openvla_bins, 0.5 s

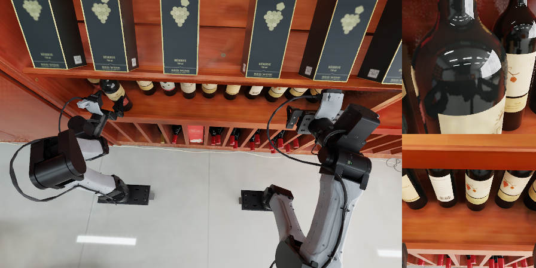R 331 -78 597, 0 -61 79, 100 2 2, 98. L -376 -156 775, 25 -91 33, 97 23 -9, 97. Camera 837, 1 -33 -94

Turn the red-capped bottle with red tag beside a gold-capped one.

128 128 128 128 128 128 255 139 130 128 128 106 62 254
